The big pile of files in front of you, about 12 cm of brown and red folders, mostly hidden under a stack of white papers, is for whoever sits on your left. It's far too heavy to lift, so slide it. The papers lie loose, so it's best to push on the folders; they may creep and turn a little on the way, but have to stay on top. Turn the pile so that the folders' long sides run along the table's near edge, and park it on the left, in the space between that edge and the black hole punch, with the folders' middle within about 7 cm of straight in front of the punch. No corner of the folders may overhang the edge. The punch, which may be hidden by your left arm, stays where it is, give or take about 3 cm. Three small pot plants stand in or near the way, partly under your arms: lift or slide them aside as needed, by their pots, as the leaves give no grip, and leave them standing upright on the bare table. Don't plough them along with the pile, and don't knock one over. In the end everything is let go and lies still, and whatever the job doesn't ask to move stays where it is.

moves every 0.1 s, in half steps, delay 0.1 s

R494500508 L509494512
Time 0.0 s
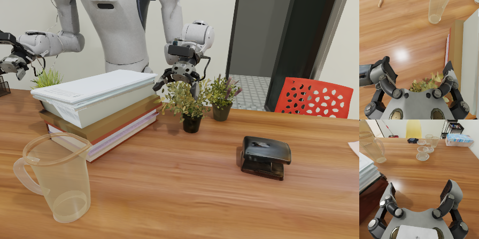C530 R353576436498525403400500502121e361569575 L499575413469560426408500539121e504569530

R485498516502498500500 L518488522498498500500
R472496530504494499500 L538478544
R460494539504494499500 L549472562498496500500e534490560
R445496553504494499500 L567464578496492499500e541482580
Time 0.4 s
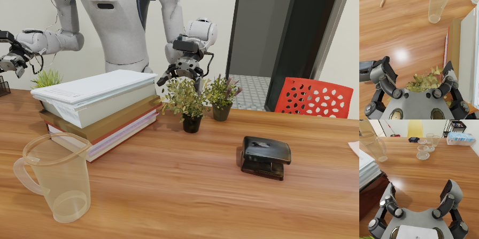C530 R350575440501527404400502499121e358567578 L504572419468558425408499538121e506568535

R438496563506490499500 L572462589495492497500
R432500573506490500500 L578468596495492497500
R433502579506490500500 L578474598496490499500e516464603
R449520585506490500500 L581486601494488500500e501458611
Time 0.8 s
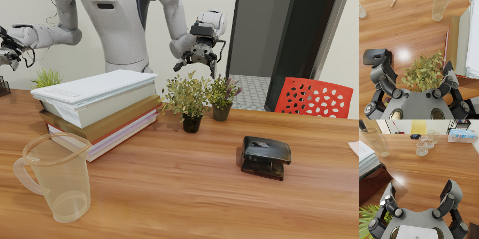C530 R340574451508529405400504492121e353562587 L515565434471555422406500535121e511565549

R461534590504492501500 L580496604493490498500
R483552589504494501500 L580512605494488501500
R499560587502494501500 L580518604492488502500
R519566582502494500500 L580530604492486502500e454458570
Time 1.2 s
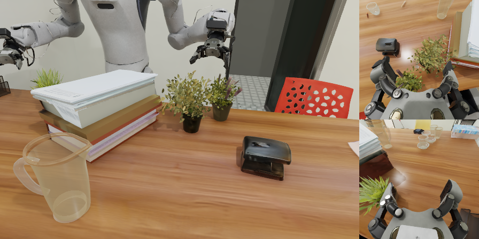C530 R334580470516530406401503484121e355552600 L532563457476549416404502528121e506556571

R526568578502496500500 L577536602492486502500e476432584
R543564572502496500500 L569556600492486502500
R556562566502496500500 L560574600495486503500
R566558558 L542596594495488505500e497432552
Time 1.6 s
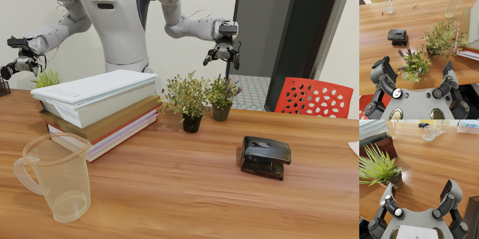C530 R340592484520530407402501479121e364546608 L547569475484540410402504519121e501544585

R571556554500498498500e533470523 L533610589493486506500e487470524
R570552550e526472520 L518620570494486508500
R570552550501496498500 L510620555494488508500
R560542541 L505602538491488506500e514510490
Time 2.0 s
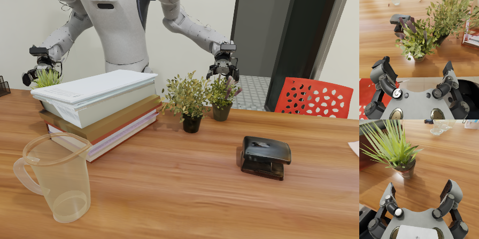C530 R352602493521529407403500478121e370541612 L553588490490536407401503512121e499539590

R548536533502498500500 L504592534493490506500e532498496
R535526524 L497570528497496505500
R525518518 L499550521
R513508509 L500522506e521494501
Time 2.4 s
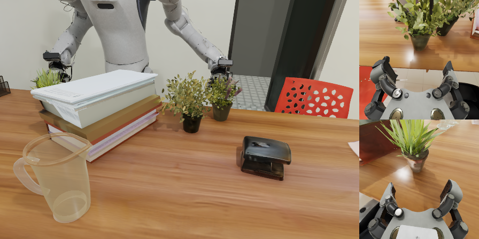C530 R362609500523529407403500476121e374538613 L554607497496530405400500504121e502540588

R505504503 L500508502e517490504
hold
hold
hold
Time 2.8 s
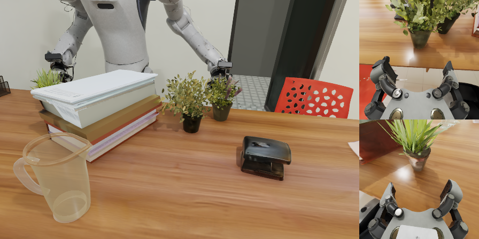C530 R363610501523529407403500476121e374538613 L554609498496530405400500504121e504540588

hold
R507504486498500500490 L498504484498500500490
R511506470498500500490 L498506468498500500490
R518508448500500498493 L495508439500500500494
R524510430 L492508421e524516480
R524506422 L490504412e531518476
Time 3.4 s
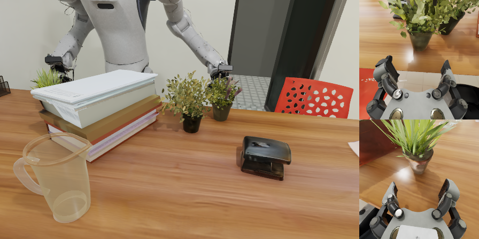C530 R366612494523530407403500476111e375543610 L554611490497530405400500503111e505543585

R522504424 L487508417
R519502427 L492504420
R517500428 L494500421
R514498441 L494498436
